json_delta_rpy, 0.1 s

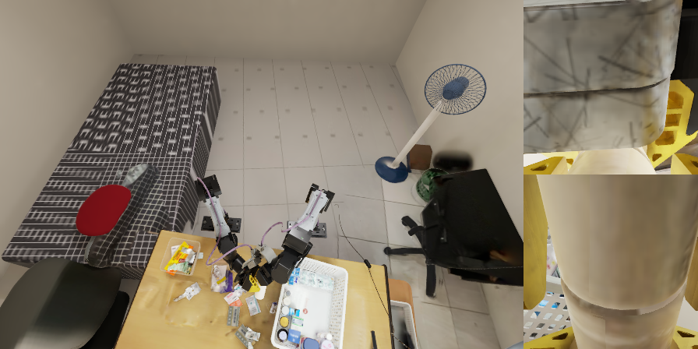R 331 4 243, 63 78 7, 61 -54 58, 35. L 305 16 277, 28 -52 -81, -59 57 -57, 46. Camera 482 18 1269, -54 -3 -84, -6 100 0

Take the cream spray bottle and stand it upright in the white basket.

{"right": {"grip": 0.34}, "left": {"position": {"x": -0.4, "y": -0.2, "z": -0.4}, "rotation": {"roll": 0.2, "pitch": 0.0, "yaw": 0.0}, "grip": 0.42}}
